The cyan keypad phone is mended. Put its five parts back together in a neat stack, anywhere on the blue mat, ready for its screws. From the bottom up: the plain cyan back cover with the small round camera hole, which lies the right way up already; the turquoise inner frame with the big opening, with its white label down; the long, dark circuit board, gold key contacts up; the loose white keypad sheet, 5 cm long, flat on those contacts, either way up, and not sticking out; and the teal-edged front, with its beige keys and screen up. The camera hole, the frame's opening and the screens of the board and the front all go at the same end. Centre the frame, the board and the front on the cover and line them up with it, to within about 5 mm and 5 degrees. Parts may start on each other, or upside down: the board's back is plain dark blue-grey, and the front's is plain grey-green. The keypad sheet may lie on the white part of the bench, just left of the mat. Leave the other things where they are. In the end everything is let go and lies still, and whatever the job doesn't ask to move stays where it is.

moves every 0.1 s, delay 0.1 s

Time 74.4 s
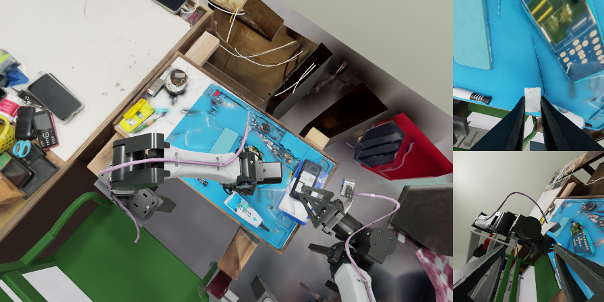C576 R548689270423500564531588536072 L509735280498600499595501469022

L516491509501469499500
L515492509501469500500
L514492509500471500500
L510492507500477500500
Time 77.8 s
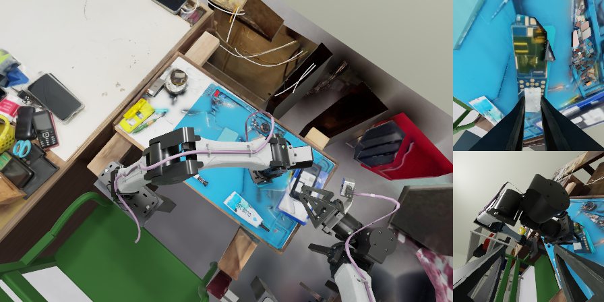C576 R548689270423500564531588536072 L529735288500600499594500533022

L498511501
L498512502
L498513501
L497513501
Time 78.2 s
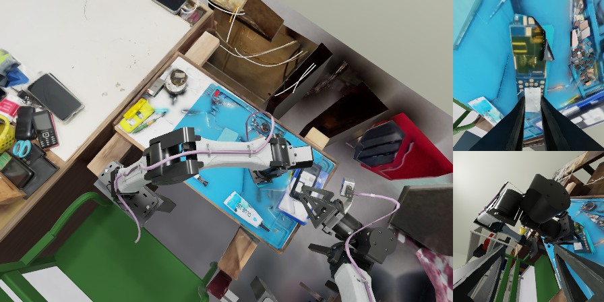C576 R548689270423500564531588536072 L529735289501600499595499532022

L496512501
L496511501
L496511501
L496510501
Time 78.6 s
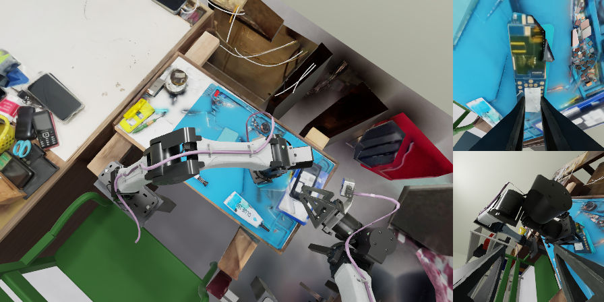C576 R548689270423500564531588536072 L530736289501600499595499532022

L496510501
L496509501
L498505501
hold
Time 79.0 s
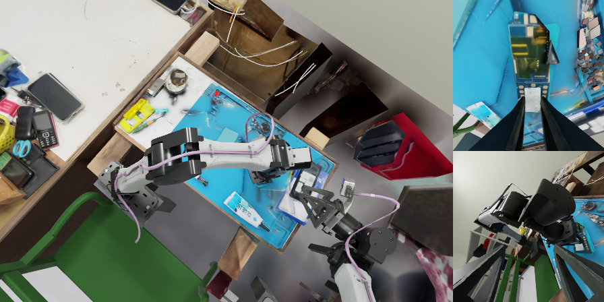C576 R548689270423500564531588536072 L528738289499600500595501531022

hold
hold
hold
hold
L500499500500500500516
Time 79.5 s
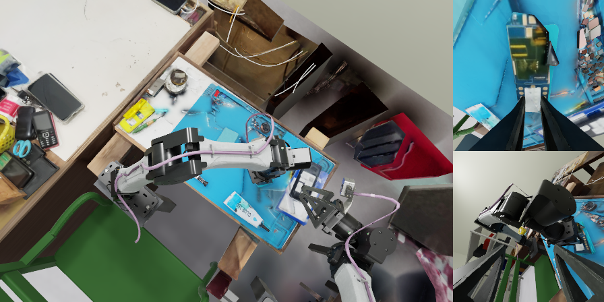C576 R548689270423500564531588536072 L529739289499600500595500530022

L500499500500500500516
L500499500500499500510
hold
hold
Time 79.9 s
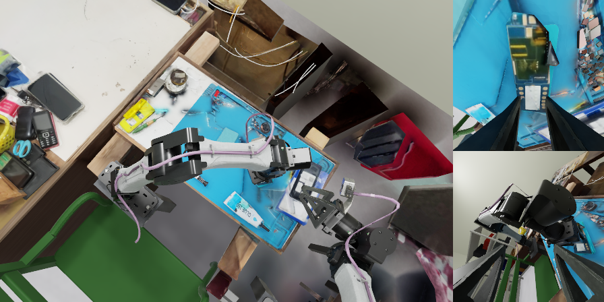C576 R548689270423500564531588536072 L529739289499600500595500530037

hold
R505499496 L500492500
R510499491 L500485500
R497499501 L497481502500502500500
R482498513 L496476504500505499500
R468498523 L494474506500507499500
R474498522 L496473505500506497500
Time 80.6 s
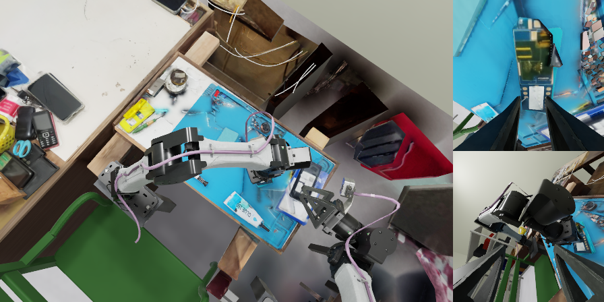C576 R545689270423500563530588537072 L527738289496600500596503529037

R481498526500503500500 L489475509500513496509
R483497528500505500500 L481479513500519496509
R489497523500505500500 L472486517500525497512
R494498515500504500500 L472490519500528497507
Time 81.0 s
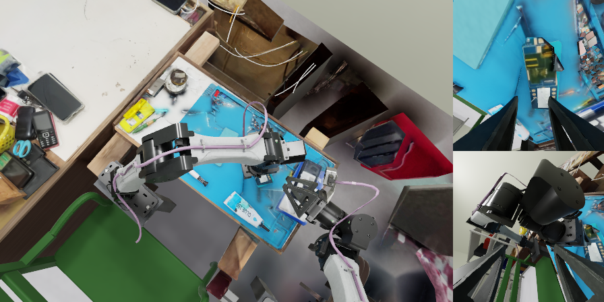C576 R537689276422500562529588537072 L521734292496600500598504518047

R502498510500504499500 L475492519500530495510
R505498508500503499500 L477493519500531494507
R504498506 L477493520500531494511
R503497505 L480493519501530493508
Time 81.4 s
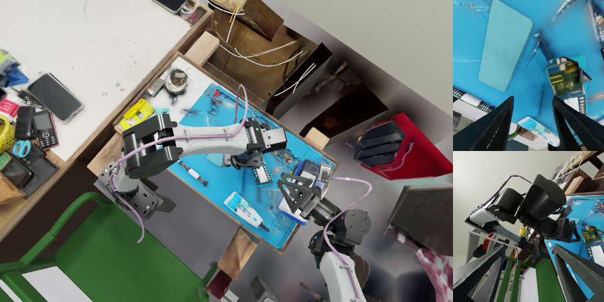C576 R535689278422501563530589536072 L509735299494600499600506492060

R502497504 L489492514501524493500
R502498502 L491492512501522494508
R501499501 L494492511501519494507
L491493511501517495500
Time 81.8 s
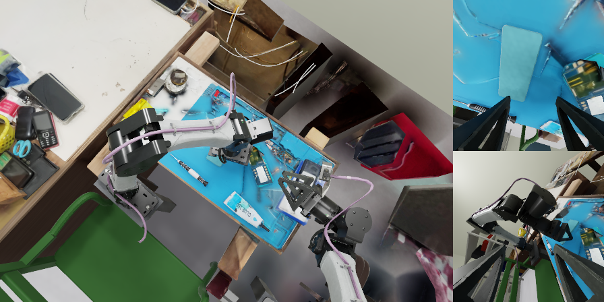C576 R535689279423501564531588536072 L502736303495600498596504471070

L492493510501515495500
L497492508502512494500
L499492506502510494505
L500492506502509495505
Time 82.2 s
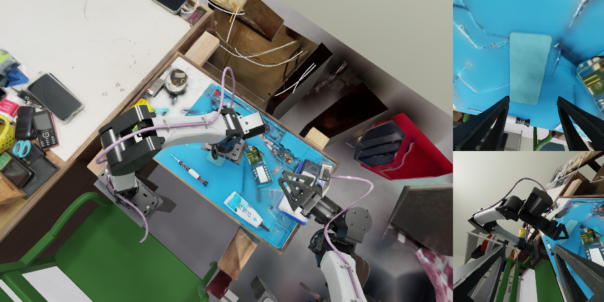C576 R535689279423501564531588536072 L498736305495600498591504459073

L499492507502508495500
L499492507502508495500
L498492507501508495500
L501491506502506495500
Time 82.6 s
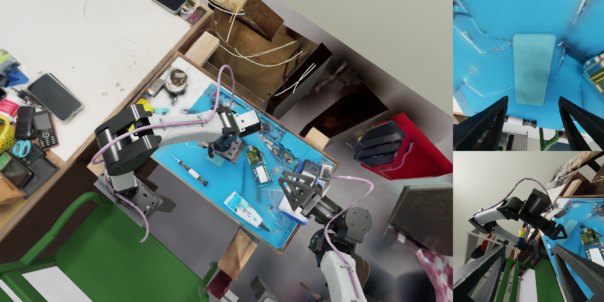C576 R535689279423501564531588536072 L495737307495600498588503453076

L503492504502504495500
L505492502502503495500
L506492502501502495500
L506491502501501495500
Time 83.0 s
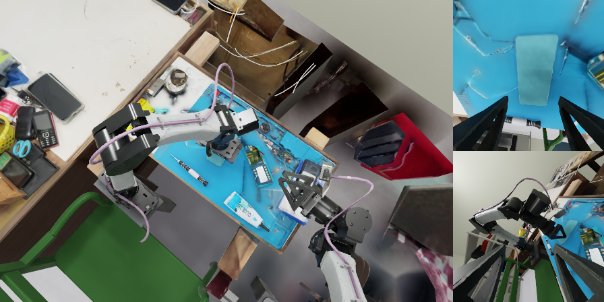C576 R535689279423501564531588536072 L494737308495600498587503450076

L506491502501501495500
L505492501501501496500
L504495500
L502499499
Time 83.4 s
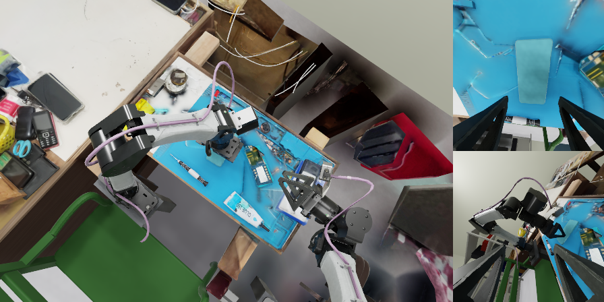C576 R535689279423501564531588536072 L495734308498600500586501449076

hold
hold
L501508500
L500513501
L499517501
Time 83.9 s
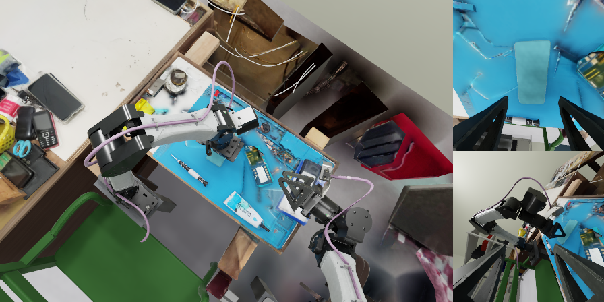C576 R535689279423501564531588536072 L496735308500600500586500449076

L498517500
L499517501
L499518500
L498519500
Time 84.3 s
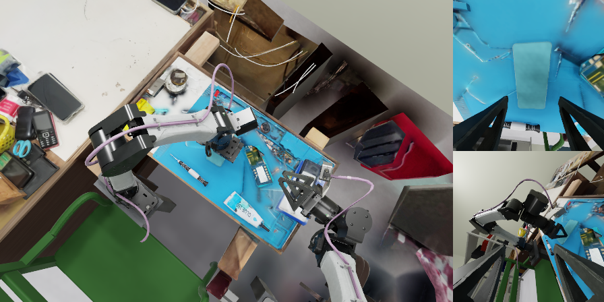C576 R535689279423501564531588536072 L496737309501600501586500449076

L497519500
L497518500
L497516500
L497513499
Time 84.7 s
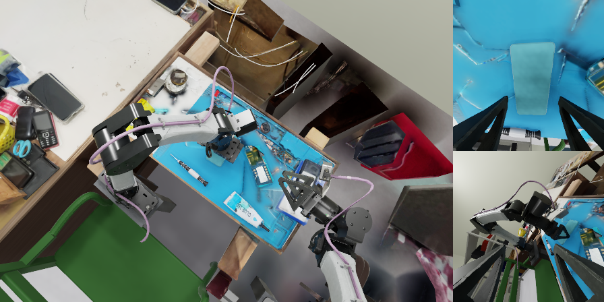C576 R535689279423501564531588536072 L496740309501600501586500449076

L497511499
L497509499499499503495
L496509499499499503495
L496509498499499503494
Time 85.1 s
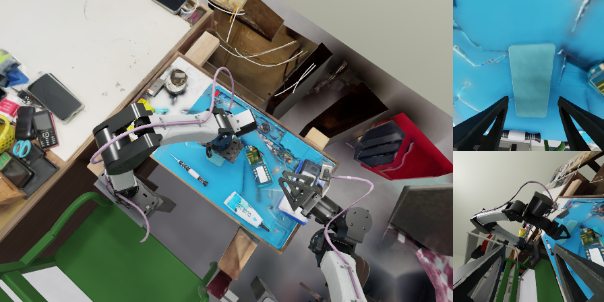C576 R535689279423501564531588536072 L496741309501600501586499449073

L497508499499499502494
L498505499499499501494
L499502499500499501494
L500500500500499500494
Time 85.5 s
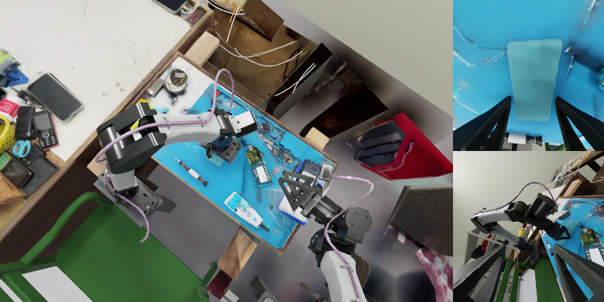C576 R535688279423501564531588536072 L495743309499600500586501449065

L500500500500499500494
L500500500500499500494
L500500500500499500494
L500500500500500500494
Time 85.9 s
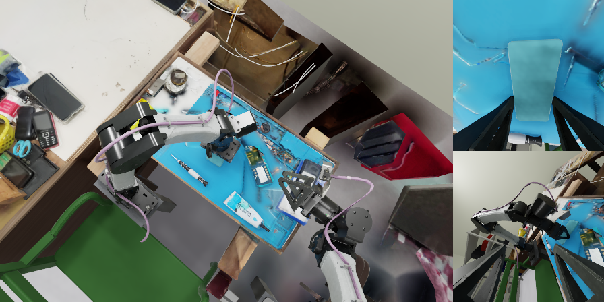C576 R535688279423501564531588536072 L495743309499600500586501449058

L499500500500500500494
L500500500500500500495
L500500500500500500507
hold
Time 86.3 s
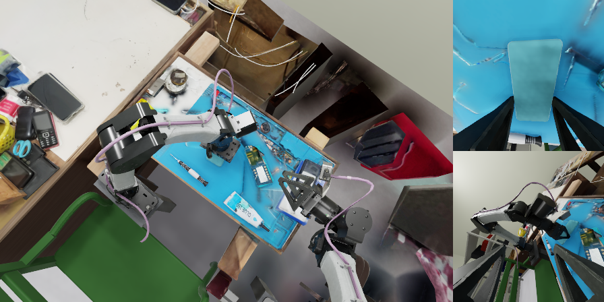C576 R535688279423501564531588536072 L495743309499600500586501450057

hold
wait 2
R509500493 L500493500
R518500485 L500486500
R507501493 L501471499499500499500
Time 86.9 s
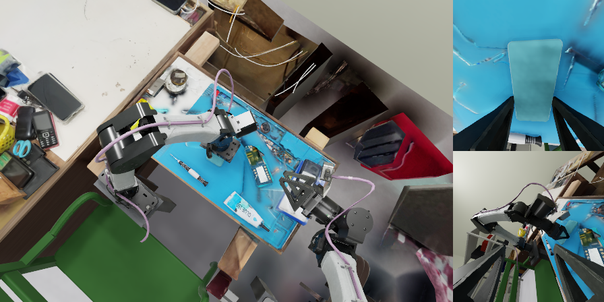C576 R537688279424501565531588536072 L495743309499600500586501450057

R487501503 L503456498498499498500
R478501504 L505458499499499497500
R484501503 L510455494496496492500
R497501503 L511456487492494489500
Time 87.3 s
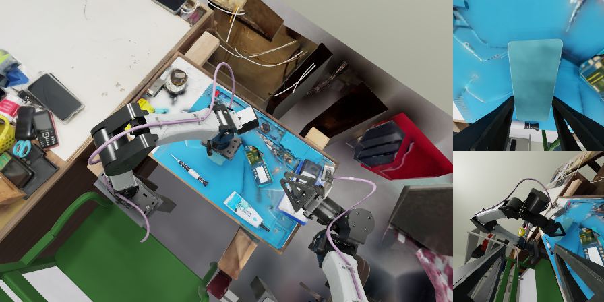C576 R536688279422501563531588536072 L496735308500600499587499450057

R501501503 L510460486491494489500
R501501502 L516460485488493486500
R501501502 L518463484486492483500
R500501502 L520466482483491481500
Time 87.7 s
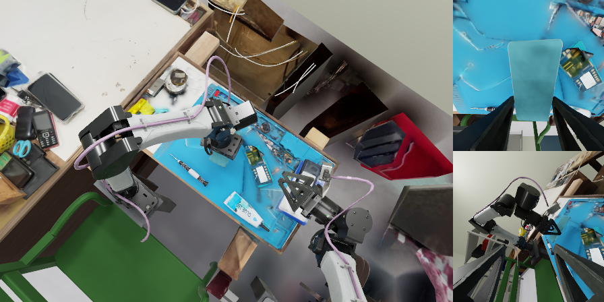C576 R535688279423501563531588536072 L499727305510599490589487457057

L521466481482492479500
L521468480480493478500
L520471479480494478500
L520472480479495477500
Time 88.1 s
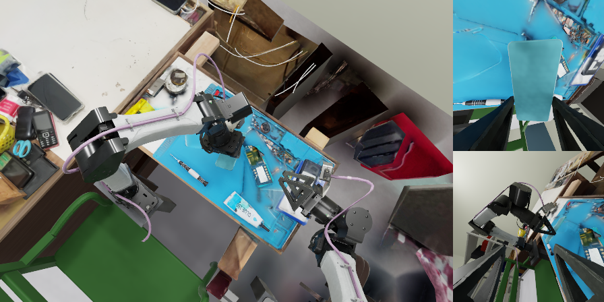C576 R536689279423501564531588536072 L503721300527593474589466469057

L522470480480496476500
L523469482481498474500
L524467482481499473500
L524466483483501471500
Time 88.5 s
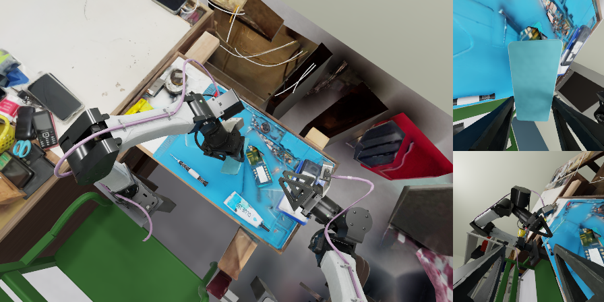C576 R536689279423501564531588536072 L506717295544580459583447484057

L524464483484503469500
L524463484488506467500
L524462485490507466500
L523461487495509465500
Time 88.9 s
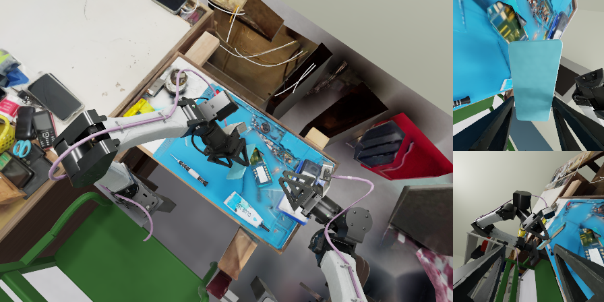C576 R536689279423501564531588536072 L511714290559562448570429494057

L521461488498510464500
L520460489503510463500
L519461488506511462500
L518461488509511462500
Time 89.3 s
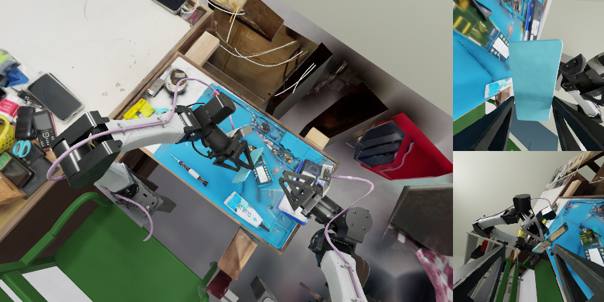C576 R536689279423501564531588536072 L515710287569543442550413495057

L517461488511511462500
L516461488513510462500
L514463489514510463500
L514464489515509463500
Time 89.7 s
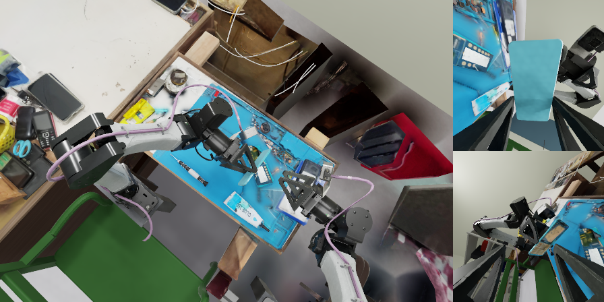C576 R536689279423501564531588536072 L518705284575528440525404486057

L513466489516508464500
L510472490513507472500
L508472491512506474500
L507473492511505476500
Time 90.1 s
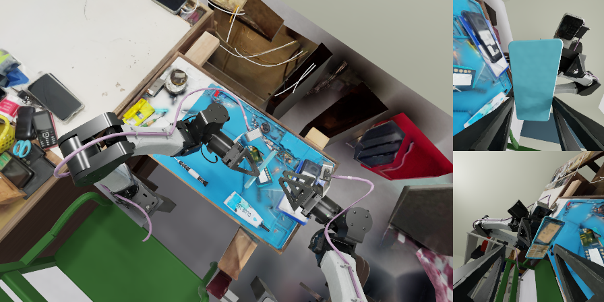C576 R536689279423501564531588536072 L521701282577516439501403476057

L506476490510504477500
L505479490509504480500
L505478491509503480500
L506477492509502480500
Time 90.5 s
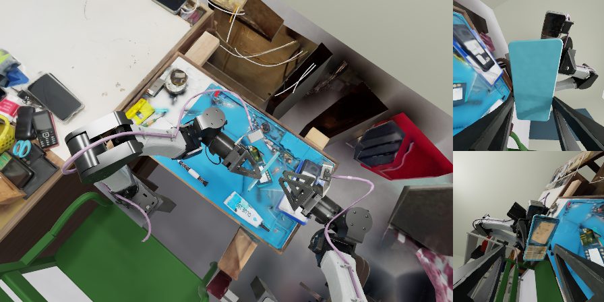C576 R536689279423501564531588536072 L523699280578509438487405470057

L505479493508502482500
L504482494507501486500
L502484497506501489500
L502486497505501491500
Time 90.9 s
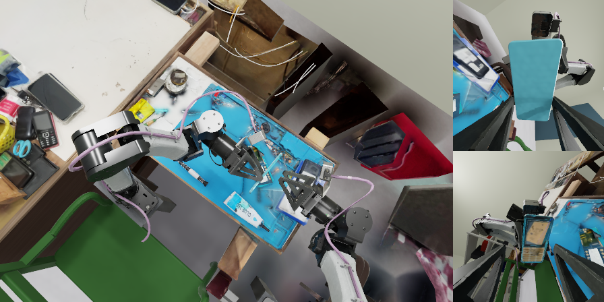C576 R536689279423501564531588536072 L524696279577504437478408467057

L501487497505501491500
L501487497505501492500
L501489497504501493500
L501492498503500494500
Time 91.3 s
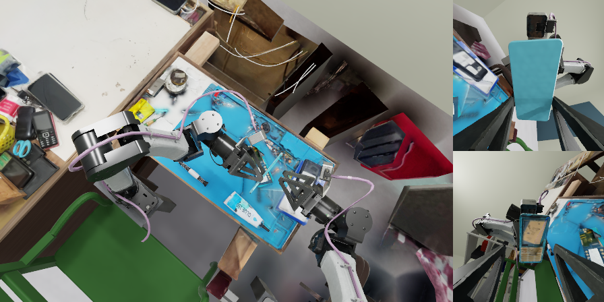C576 R536689279423501564531588536072 L524695279577503437475409466057

L501493500503500495500
L501495500502500497500
L501498501
hold
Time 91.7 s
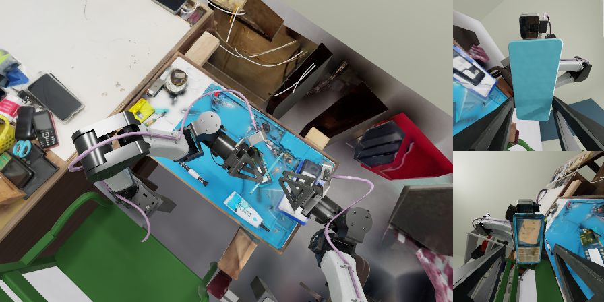C576 R536689279423501564531588536072 L524693278577501436471412464057

hold
hold
hold
hold
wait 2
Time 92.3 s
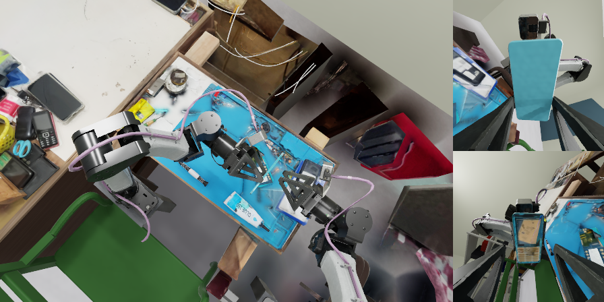C576 R536689279423501564531588536072 L525693278577501436470412463057

hold
hold
hold
hold
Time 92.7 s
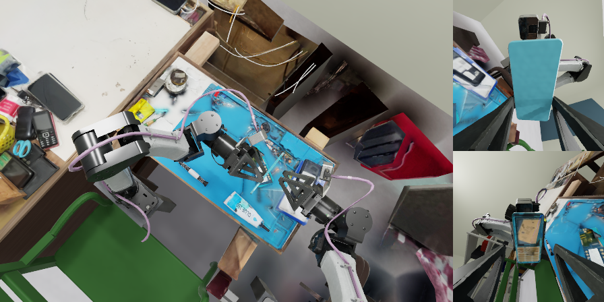C576 R536689279423501564531588536072 L525693278577501436470412463057

hold
hold
R495500504
R490500508
R488500511
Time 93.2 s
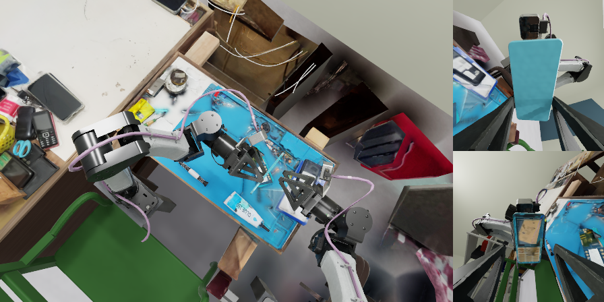C576 R535689280423501564531588536072 L525693278577501436471412463057

R489501509
R493501508
R495501508
R494501508500502500500
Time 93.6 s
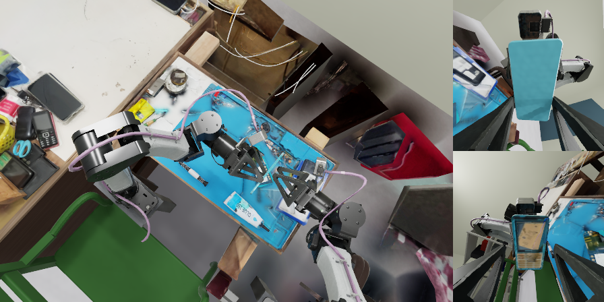C576 R532688282423501563531588537072 L525693278577501436471412463057

R493501508
R493502508
R495501507
R497500505
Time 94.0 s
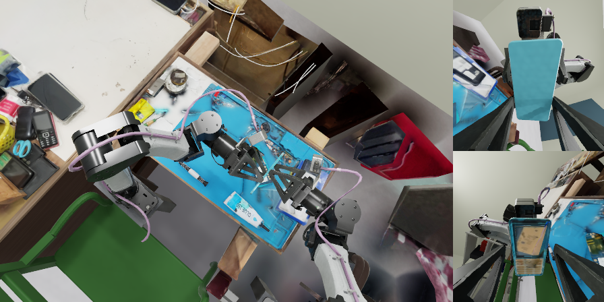C576 R530689284423501564531588537072 L525693278577501436471412463057

R499500503
R499501502
R499501502
R499501502500501501495
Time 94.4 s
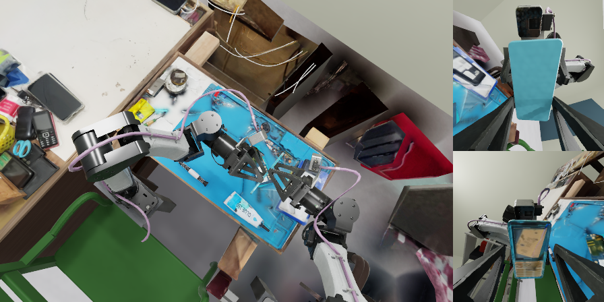C576 R530688285423501564531588537072 L525693278577501436471412463057

R499501501500501501495
R499500501500500500494
R500499500501500500494
R500499499501500500494
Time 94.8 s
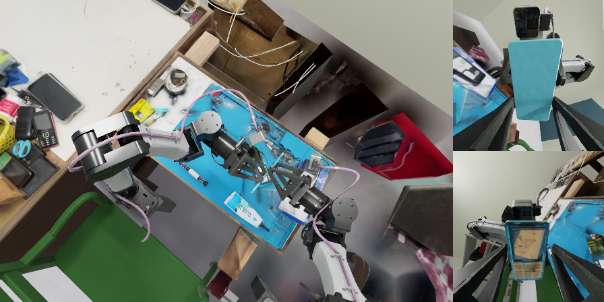C576 R529689285424501565531588536065 L525693278577501436471412463057

R500499499501500500494
R500500500500500500494
R500500499500500500494
R500501500500500500494
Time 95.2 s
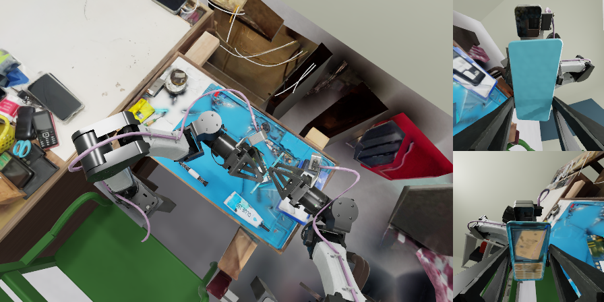C576 R529688285424500565531588537056 L525693278577501436471412463057

R500501499500500500494
R500501499500500500495
R500501499500500500495
R500501500500500500507
